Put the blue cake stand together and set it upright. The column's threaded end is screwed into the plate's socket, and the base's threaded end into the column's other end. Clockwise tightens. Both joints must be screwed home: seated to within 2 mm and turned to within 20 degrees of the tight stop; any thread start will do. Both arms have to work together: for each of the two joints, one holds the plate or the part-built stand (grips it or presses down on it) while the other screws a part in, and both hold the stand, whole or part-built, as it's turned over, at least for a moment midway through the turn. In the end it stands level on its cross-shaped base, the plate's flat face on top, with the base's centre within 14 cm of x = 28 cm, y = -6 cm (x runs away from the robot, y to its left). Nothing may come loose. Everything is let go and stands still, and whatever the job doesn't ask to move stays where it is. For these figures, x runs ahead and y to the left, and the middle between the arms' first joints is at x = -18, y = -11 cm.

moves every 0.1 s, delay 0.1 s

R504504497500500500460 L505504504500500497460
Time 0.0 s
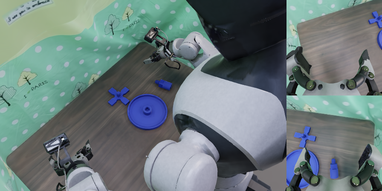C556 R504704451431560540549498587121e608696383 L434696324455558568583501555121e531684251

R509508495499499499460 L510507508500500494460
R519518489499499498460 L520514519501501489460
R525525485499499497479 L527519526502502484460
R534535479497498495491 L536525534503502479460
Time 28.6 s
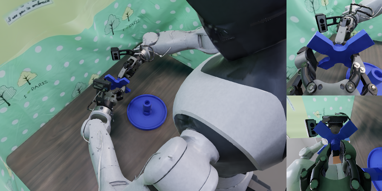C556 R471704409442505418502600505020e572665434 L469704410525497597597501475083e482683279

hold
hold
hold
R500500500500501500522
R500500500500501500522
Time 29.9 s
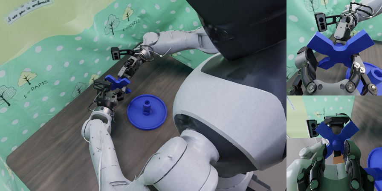C556 R471704409442505419502600505041e573665434 L469704410525497597597500475083e482683279

R512506518503498499500 L499500497499500500490
R521516516507497497500 L502502493494499500490
R529524512510495495500 L505504490490498500490
R540534505513492492500 L511505488483497501490
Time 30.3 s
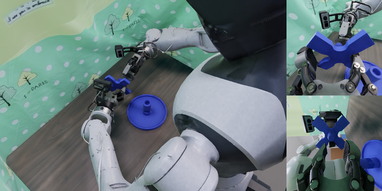C556 R478708415446512417504599512041e574664436 L469705408524503597597499476083e482683276

R544540500515491491500 L515507487477496502490
R547542497516491491500 L522504489474496502490
R547542497516491491500 L524505491472496502490
R543537497514491492500 L527503493472496502490
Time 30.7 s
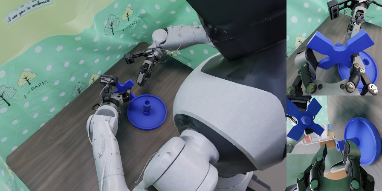C556 R495725415459536416513593534041e582661439 L475709404517538591599494484083e483682270

R537532497512492493500 L526503494472496502490
R526522498509495495500 L528502496472496502490
R518515499506497497500 L526502496471496502490
R508507500503498499500 L527502497471496502490
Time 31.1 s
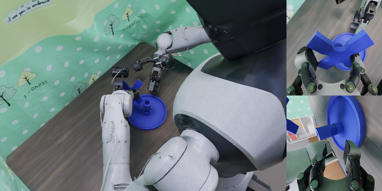C556 R507736414470551420517586548041e587659441 L482713400509570571600492495082e481682277

R503502501 L525502498472496503490
L525504497471496503490
L523505496471496502490e441423566
L510509494473498506490
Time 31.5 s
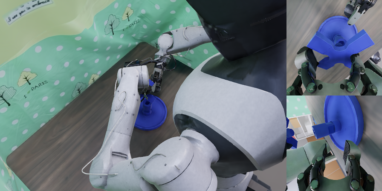C556 R509737414472553420517585551041e588659442 L495715397506593536599491506082e475676300

L503511495476498507490
Re497495502 L508514497483498504490e502463541
Re497494503 L503514499489498504490
L500514498494499502490
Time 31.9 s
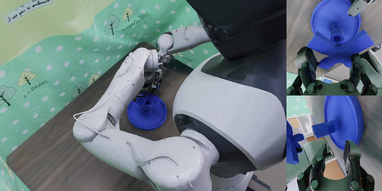C556 R510737414472553420517584551041e588658442 L500719395501600503599498511082e465652321

L501511499
L500507499e498492503
L501503499e497491503
L498500500
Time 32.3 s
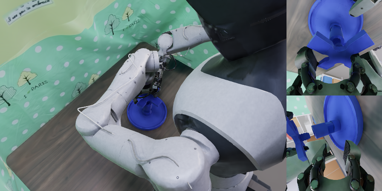C556 R510737414472554420517584551041e588658442 L501723394500600498599500512082e466651324

hold
hold
hold
hold
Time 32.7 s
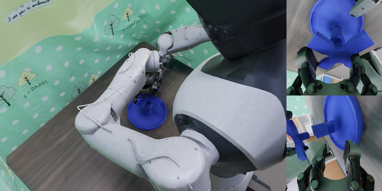C556 R510737414472554420517584551041e587658442 L500723394500600498599500512082e466650325

hold
R500506498500500500475 L499504499
R499511497500500500475 L499508499
R500520495500500499484 L499512498
R499525495 L499514498e499492504
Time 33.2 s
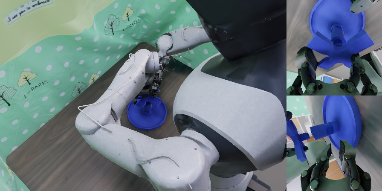C556 R509739414471554420517584551019e586658442 L500724394499600498599501512082e466650325

R500522495 L500513498e498489505
R500517496 L497511499
R501511498 L499509500
R502508499 L501507499
